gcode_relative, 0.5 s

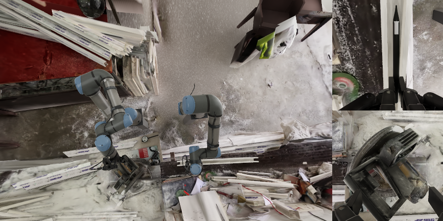R 376 -364 443, 51 1 -86, 2 -100 0, 88. L 471 229 108, 1 26 -97, -100 6 0, 8. Camera 262 -31 1638, -18 2 -98, 11 99 0

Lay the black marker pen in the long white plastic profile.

T2 G91 G1 X1.4 Y-5.2 Z-23.2 A-0.4 B0.1 C-0.2 S0.0
